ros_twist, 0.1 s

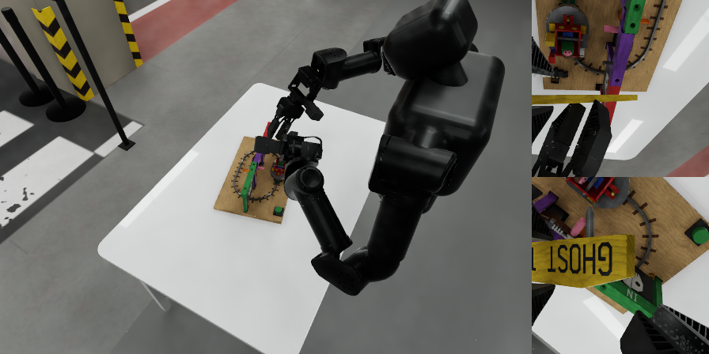R 459 -30 238, 26 44 -86, 44 74 52, 36. L 392 30 285, 52 -56 -65, 20 -66 73, 24. Camera 49 745 1082, 31 -55 -78, -87 -50 0

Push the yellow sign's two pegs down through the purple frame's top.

right_twist: {linear: {x: -0.007, y: 0.030, z: 0.000}, angular: {x: 0.03, y: 0.03, z: 0.00}}
right_gripper: {position: 0.000}
left_twist: {linear: {x: 0.000, y: 0.000, z: 0.000}, angular: {x: 0.00, y: 0.00, z: 0.00}}
left_gripper: {position: 0.025}
